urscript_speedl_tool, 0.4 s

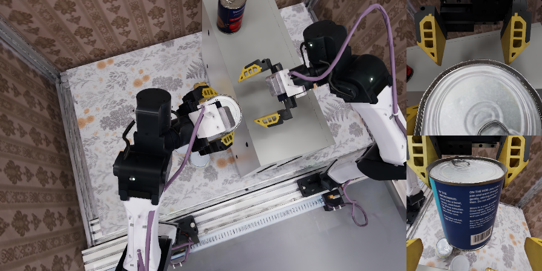R 109 558 224, -90 36 -26, -38 -29 88, 92. L 40 545 183, 78 43 46, 39 25 -89, 85. Camera 1006, 0 97 24, 100 0 0

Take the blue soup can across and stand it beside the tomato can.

speedl(in_tool([-0.001, 0.000, 0.001, 0.00, 0.00, 0.00]), a=5) # right
rq_move(0) # right
speedl(in_tool([0.000, -0.001, 0.001, 0.00, 0.00, 0.00]), a=5) # left
rq_move(135) # left
